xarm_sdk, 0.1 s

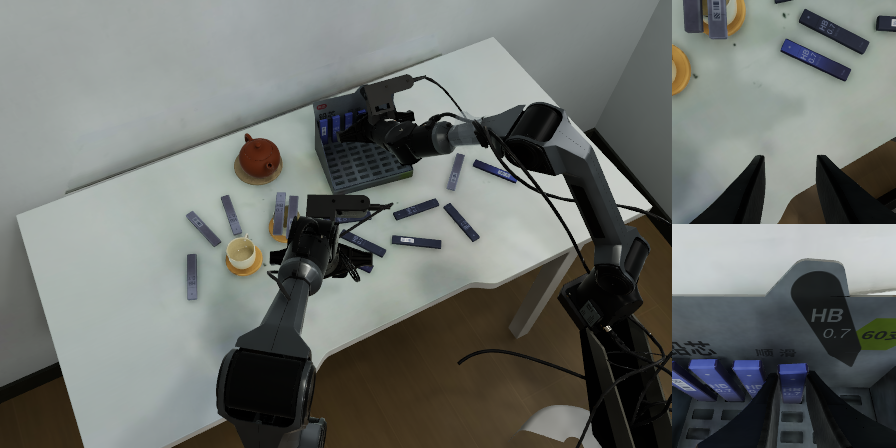R 546 -112 93, 82 -7 -56, -10 -100 -1, 17. L 235 137 156, 27 -18 -94, -49 -87 3, 31. Camera -250 365 1123, 48 -25 -84, -46 -89 0
right.set_servo_cartesian([545.9, -112.4, 92.7, -178.9, -55.6, -6.4])
right.set_gripper_position(146)
left.set_servo_cartesian([234.7, 136.9, 156.3, 178.3, -19.2, -28.5])
left.set_gripper_position(260)

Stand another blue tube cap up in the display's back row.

right.set_servo_cartesian([547.0, -106.1, 89.9, -178.8, -55.5, -5.9])
right.set_gripper_position(19)
left.set_servo_cartesian([243.1, 129.2, 149.2, 178.4, -18.7, -24.5])
left.set_gripper_position(264)
